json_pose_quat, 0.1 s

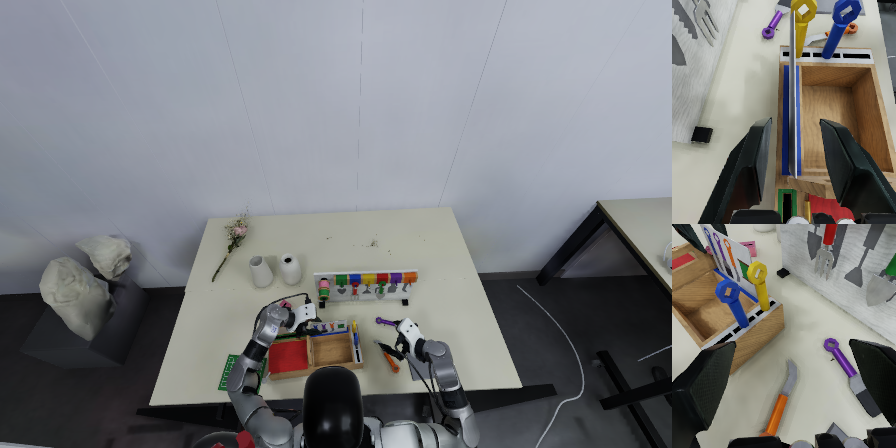R 284 -168 138, 56 68 -48, 76 -65 -5, 82. L 325 51 125, 4 -76 -65, -100 -8 2, 35. Camera -54 -19 1076, 65 0 -76, -4 -100 -3
{"right": {"position": [0.284, -0.168, 0.138], "rotation": [0.233, -0.787, -0.345, -0.456], "gripper": 0.082}, "left": {"position": [0.325, 0.051, 0.125], "rotation": [0.291, 0.669, -0.614, 0.300], "gripper": 0.035}}

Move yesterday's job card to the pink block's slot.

{"left": {"position": [0.326, 0.050, 0.128], "rotation": [0.293, 0.668, -0.612, 0.306], "gripper": 0.034}}
